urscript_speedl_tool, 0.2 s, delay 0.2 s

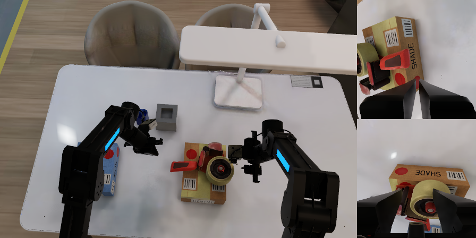R 226 936 356, -29 94 17, -8 15 -98, 46. L -89 935 381, 54 82 -16, -79 57 22, 0. Camera 1104, -1 87 49, 100 1 0

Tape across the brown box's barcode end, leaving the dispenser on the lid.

speedl(in_tool([-0.115, -0.025, -0.054, 0.03, 0.79, -1.76]), a=5) # right
rq_move(115) # right
speedl(in_tool([0.001, -0.002, 0.000, 0.00, 0.00, 0.00]), a=5) # left
rq_move(255) # left
